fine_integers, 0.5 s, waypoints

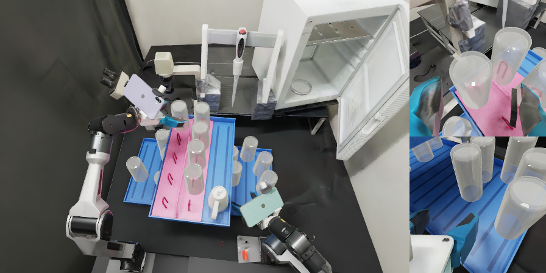R 174 -175 74, 71 34 -62, 43 -90 0, 80. L 449 83 310, 56 -58 -59, -74 -67 -4, 72. Camera -124 -20 993, 56 -1 -83, -4 -100 -1
17384,-17539,7379,-26019,-5864,-12585,7974,44916,8297,31030,23066,-10540,11958,7233

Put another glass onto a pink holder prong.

17389,-17546,7383,-26019,-5878,-12582,8030,32109,20617,24209,26097,-7086,11413,8538
